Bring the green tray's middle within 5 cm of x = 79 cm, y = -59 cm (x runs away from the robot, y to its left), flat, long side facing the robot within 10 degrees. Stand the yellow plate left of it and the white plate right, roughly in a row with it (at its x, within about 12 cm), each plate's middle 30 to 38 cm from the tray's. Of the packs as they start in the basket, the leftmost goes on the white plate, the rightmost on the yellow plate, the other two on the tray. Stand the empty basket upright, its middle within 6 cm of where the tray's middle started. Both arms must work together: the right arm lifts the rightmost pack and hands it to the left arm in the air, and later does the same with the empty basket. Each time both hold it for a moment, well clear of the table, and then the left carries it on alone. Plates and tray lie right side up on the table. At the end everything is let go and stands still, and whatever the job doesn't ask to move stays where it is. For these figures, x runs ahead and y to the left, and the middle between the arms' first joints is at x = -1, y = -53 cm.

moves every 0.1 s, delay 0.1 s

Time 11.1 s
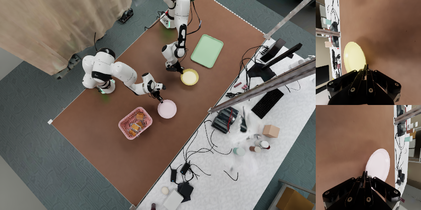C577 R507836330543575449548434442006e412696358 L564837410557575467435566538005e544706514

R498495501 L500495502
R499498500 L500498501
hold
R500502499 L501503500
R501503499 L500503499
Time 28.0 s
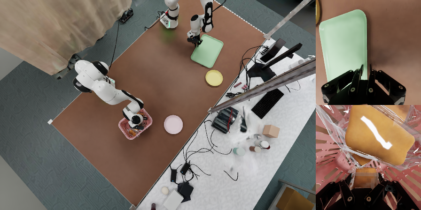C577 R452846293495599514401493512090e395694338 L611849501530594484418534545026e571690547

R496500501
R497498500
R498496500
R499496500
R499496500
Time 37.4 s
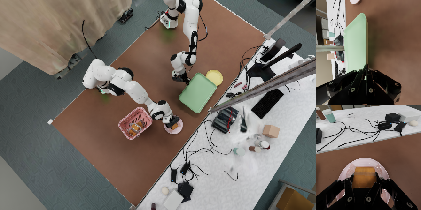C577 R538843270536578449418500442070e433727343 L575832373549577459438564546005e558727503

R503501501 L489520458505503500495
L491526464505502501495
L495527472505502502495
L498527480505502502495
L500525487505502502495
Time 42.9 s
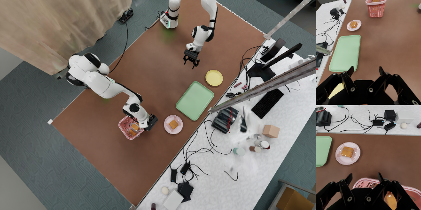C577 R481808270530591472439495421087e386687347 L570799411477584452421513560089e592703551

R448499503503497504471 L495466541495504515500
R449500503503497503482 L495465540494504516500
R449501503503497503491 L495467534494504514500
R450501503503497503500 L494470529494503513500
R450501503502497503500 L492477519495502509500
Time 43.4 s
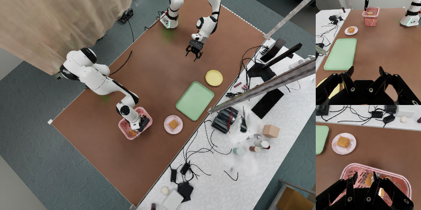C577 R463809270527593477444495417058e381683354 L572789425461578450422502563089e601706569

R453500502502497502500 L491484511497501506500
R465499502 L491489505498501503500
R469498501502499501500 L493491503
R473498501 L495492502
R475499500502499500500 L497492502
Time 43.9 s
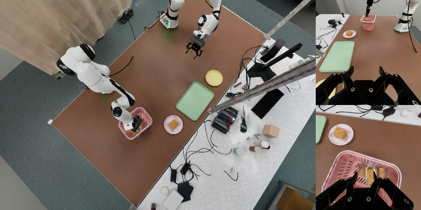C577 R450810271524595479447495415058e378682360 L570787427456574449424499565089e604710575

R477499499 L498494502
R483498499 L501497503
R486498499501500500500 L502500502
R487497499 L502501501
R487497499
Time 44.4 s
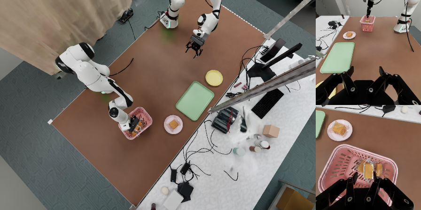C577 R444811271523595480449495414058e377681362 L569785428456574449424499565089e604710576

R487498498
R487498498
R489498498501501499500
R492497498
R494497498
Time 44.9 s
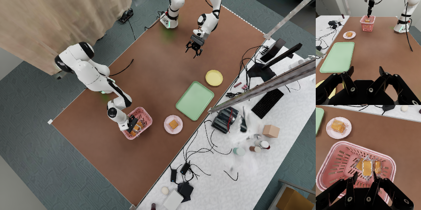C577 R441811271522596481450494414058e376681363 L569785428456574449424499565089e604710576

R496497498
R497497498
R497497498
R497497498
R497497498
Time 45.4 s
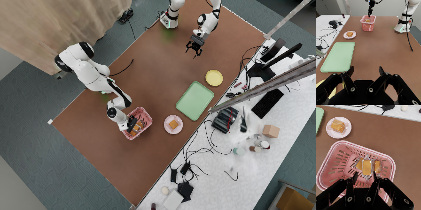C577 R440811271523595481449495414058e376681363 L570785428457574449423500564089e604710576

R499498499
hold
hold
hold
hold
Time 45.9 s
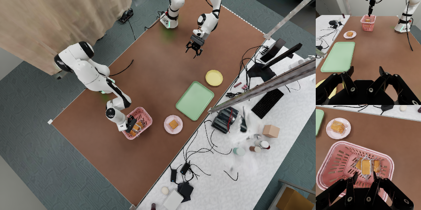C577 R440810271523595481449496414058e376681363 L569785428457574449423500564089e604709576

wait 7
R502509498501502500500
R505518496501504500500
R509531494501505500500
R512542490500507500500
R514542489500505500500
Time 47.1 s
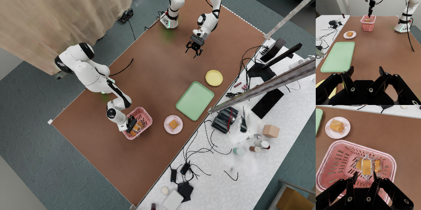C577 R440815271523596482446496416058e377682359 L569785428457574449423500564089e604709576

R514539489500504499500
R515532488
R514527487
R514523487
R513522488
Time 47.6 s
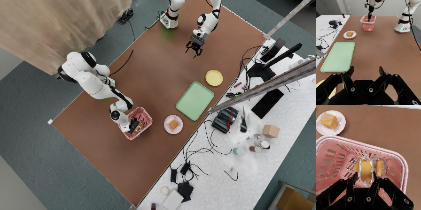C577 R442826270522596482445497417058e380685349 L569786428457574449423500564089e604709576

R512517489
R510512491
R509507492498501499460
R508504493498501499460
R508502494498502499460
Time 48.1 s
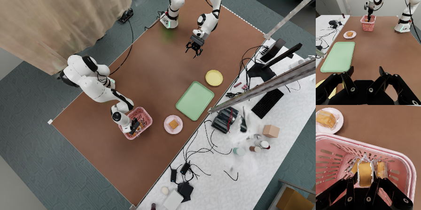C577 R443830268522596482445497417046e381687343 L569786428457574449423500564089e604709576

R507502494499502499460
R504495497499501499460
R501487500499501500460
R496472504500501500460
R491458508
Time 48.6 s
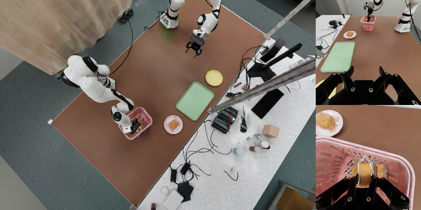C577 R445829267523595480444496417043e381686346 L569785427457574449423500564089e604709576

R486442514
R481431518
R477429521
R475432524
R476446524
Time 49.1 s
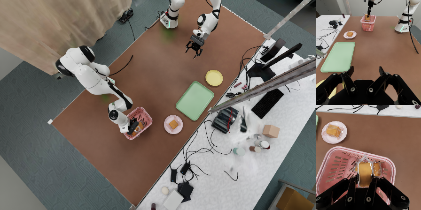C577 R442808268523595480442497419043e376682361 L569785427457574449423500564089e604709576

R478458521
R482476518
R487489514
R490497512
R493500511
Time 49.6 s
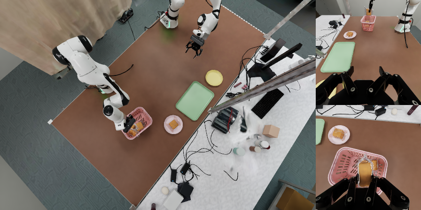C577 R439797271522595479442495419043e373680374 L569785427457574448423500564089e604710576

R494500510
R494499509
R494498508
R495497505
R496498503
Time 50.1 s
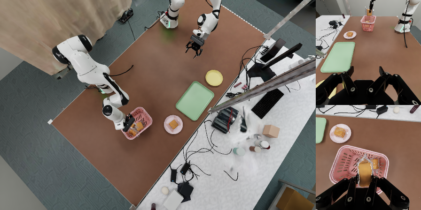C577 R437797273522596481443497418043e372680375 L569785427457574448423500564089e604710576

R498499501
hold
hold
R502501499
R502501499
R502501499
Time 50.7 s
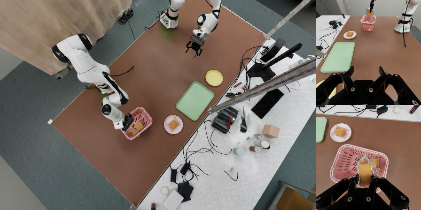C577 R436797274522596481443496418043e372680377 L569785427457574448423500564089e604710576

R502501499
R501501499
R501501499
R501501498
R510500503500499499490
R519500507
R531500513499497499490
R540500517499497498490
R546499519499498497490
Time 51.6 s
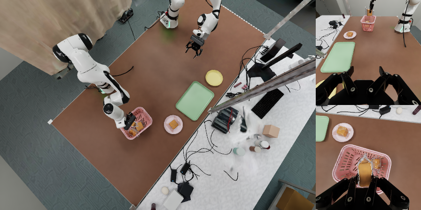C577 R442797277523596481447496415043e373680377 L569785427457574448423500564089e604710576

R549499519499499497490
R549499518499499497490
R549499517499499497490
R548500516499499497490
R548500515499499497490
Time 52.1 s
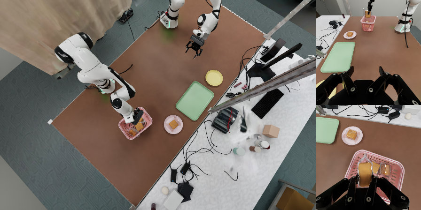C577 R458797287526595482450497413042e375680377 L569785427457574448423500564089e604710576

R548500515499499497490
R548500515499499498490
R548501516499498498490
R549502516499498498490
R549503516498498498490
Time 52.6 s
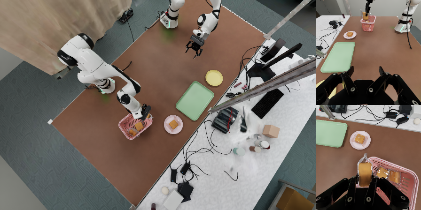C577 R473797295529594484454499411042e378680373 L569785427457574448423500564089e604710576

R550504516498498498490
R550506516499498497490
R551507517499498497490
R551508517499497497490
R551509517499497496490
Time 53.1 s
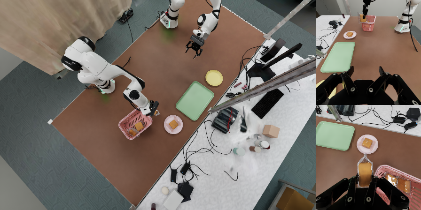C577 R489799302531594483458498409042e382682366 L569785427457574449423500564089e604710576

R551510518500497496490
R551511519500497496490
R552512519500497496490
R552513519500497496490
R552515519500497496490
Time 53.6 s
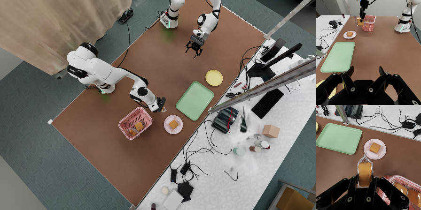C577 R504802310534593485463498407042e388685357 L569785427457574449423500564089e604710576

R551516518500497496490
R551517519500496496490
R551517519500496496490
R552517519499496496490
R552517519499497496490
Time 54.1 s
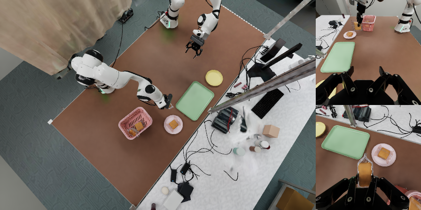C577 R519807318538592487469500405042e397690349 L569785427457574449423500564089e604710576

R552517520499497496490
R552517520499496497490
R552517520499496497490
R552518519498496497490
R551518519498496497490
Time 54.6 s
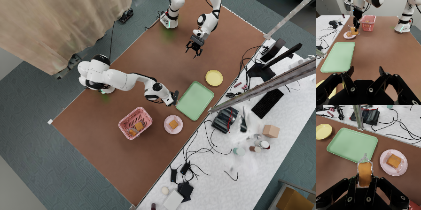C577 R535811326541591490474501403042e407698345 L569785427457574449423500564089e604710576

R550519519498496497490
R550519520498497497490
R550519519498497497490
R551519520497497497490
R551520520497496498490
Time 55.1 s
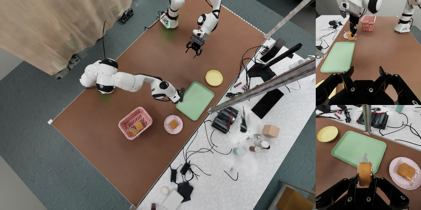C577 R550816334545589492480502402042e418707344 L569785427457574449423500564089e604710576

R550520520497496498490
R550520520497496498490
R551520520496496498490
R551521520496496498490
R551521520496495498490
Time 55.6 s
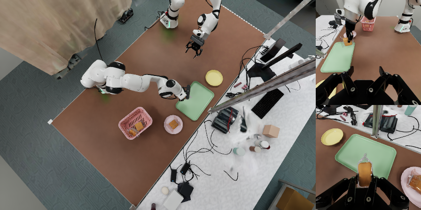C577 R565821341547588495484503401042e428718345 L569785427457574449423500564089e604710576

R551521520495495498490
R549523519495494498490
R546524517495494498490
R538522514495495498490
R531524510495496498490
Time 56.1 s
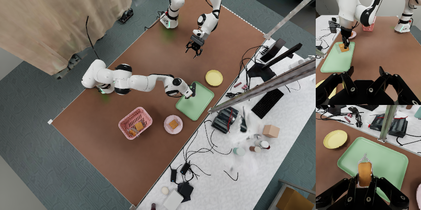C577 R579826348549587497489503401042e436731348 L569785427457574449423500564089e604710576

R525524508495497498490
R520522507495497499490
R517520507495497499490
R514515507495497499490
R512514506495497499490
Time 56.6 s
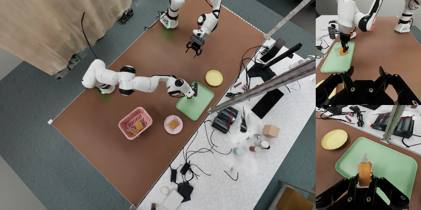C577 R584832350551586498490504401042e440740349 L569785427457574449423500564089e604710576

R510514506495497500490
R508514506495498500490
R507515506495498500490
R507514507495498500490
R506511507495498500490
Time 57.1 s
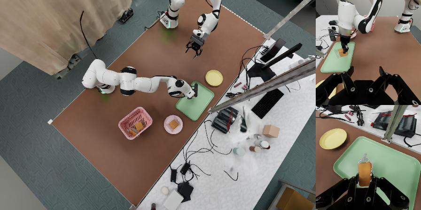C577 R585836350550586498490504401042e441743350 L569785427457574449423500564089e604710576

R506509506494497500490
R506507506494497499490
R505506506495498500490
R505505506495498500490
R505505506495498500490
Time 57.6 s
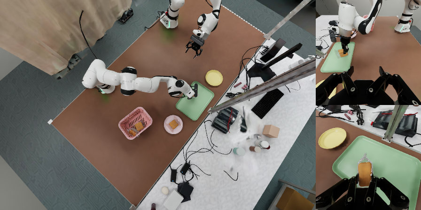C577 R586836350551586498490503400042e442745351 L569785427457574449423500564089e604710576

R504505506496498500490
R503504504497499500490
R502502500
R500501498
R500499497
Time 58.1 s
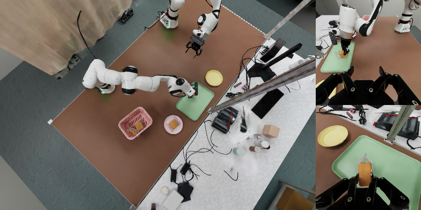C577 R587838352551586495493498400042e443747353 L569785427457574449423500564089e604710576

R499499498
hold
hold
hold
hold
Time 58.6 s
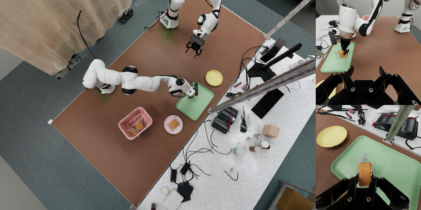C577 R587838351551586495492499400042e443747353 L569785427457574449423500564089e604710576

hold
hold
hold
R498500501500500500528
R498500501500500500528
R498500501500500500528
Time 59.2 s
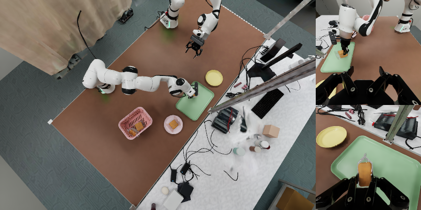C577 R587838351551586495492499400049e443747353 L569785427457574449423500564089e604710576

R498500501500500500520
R495490501500500500511
R492481502
R486465501
R480452500
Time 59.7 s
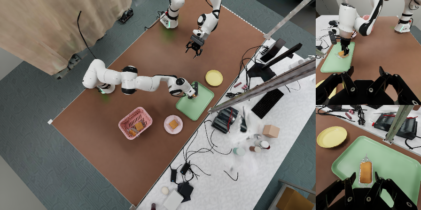C577 R587835351551586494491499400070e442743352 L569785427457574449423500564089e604710576

R471451496501502501500
R463455493502504502500
R454468488502506503500
R449479486503507504500
R446487484503509504500
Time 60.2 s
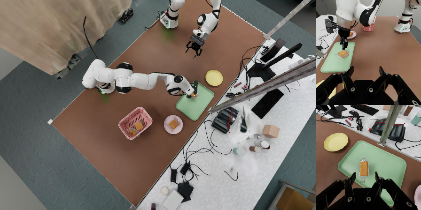C577 R578820347549587492486499401070e435727350 L569785427457574449423500564089e604710576

R446490483503510503500
R447491482503510503500
R447490481503510502500
R448489481504511502500
R448488481504511502500
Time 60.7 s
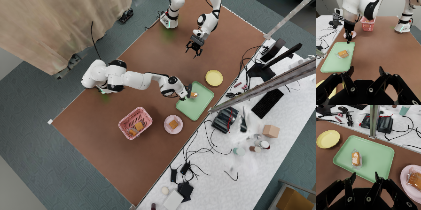C577 R561818339544589488473500404070e426714348 L569785427457574449423500564089e604710576

R449488482504511502500
R450487483504511502500
R450487483504511502500
R451487483504511502500
R452487483504511502500
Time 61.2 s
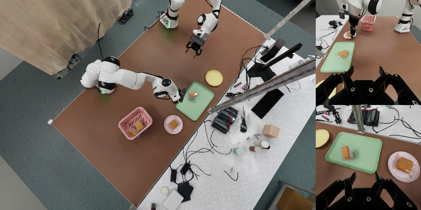C577 R545816330538591485460501408070e417703348 L569785427457574449423500564089e604710576

R452487483504512501500
R453488483504512501500
R453488483504511501500
R454487483504511501500
R454487483504511501500
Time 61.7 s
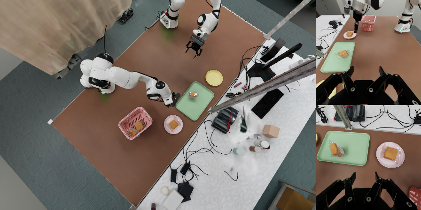C577 R528814321533593483448502415070e407696349 L569785427457574449423500564089e604710576

R455487484504511501500
R455487484504511501500
R455487484503511502500
R455488484503511502500
R454488484503511503500
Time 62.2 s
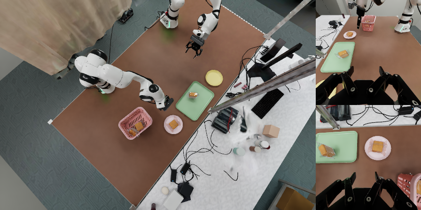C577 R514811314528594481437503422070e399690352 L569785427457574449423500564089e604710576

R454488483503511503500
R454488483503511502500
R455488483503510502500
R455489483503509502500
R455489483503508502500
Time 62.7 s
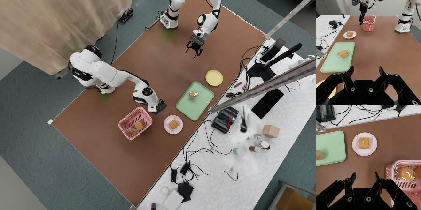C577 R496809305521596480425503434070e391686356 L569785427457574449423500564089e604710576

R455491483503507502500
R455492483503507502500
R456493484503506502500
R457494484503506502500
R457494484503506502500
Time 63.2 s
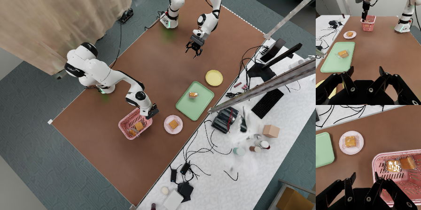C577 R480808297515597480417501445070e384683360 L569785427457574449423500564089e604710576

R458495484503505501500
R458496483503505501520
R458497483503504501520
R458498484503504501518
R461499485503503501508
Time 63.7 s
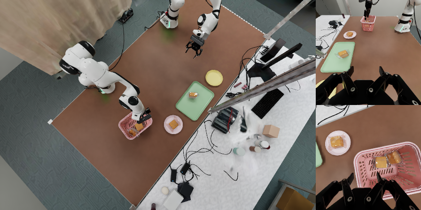C577 R463809288510598481412500453090e379682362 L569785427457574449423500564089e604710576

R472498490
R477497492502501499500
R481497494502501499500
R482497494
R484497494502500499500
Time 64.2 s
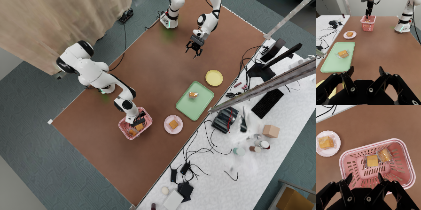C577 R452811284507598482409499458089e377681363 L569785427457574449423500564089e604710576

R489496495
R492495496501499499500
R494495497
R493496497501499499500
R492496496
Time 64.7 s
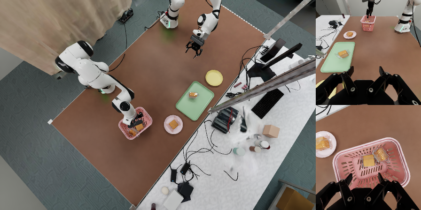C577 R448811282506598482408499460089e376681363 L569785427457574449423500564089e604710576

R492496496501499499500
R493495496
R496495497
R498495499
R500495500
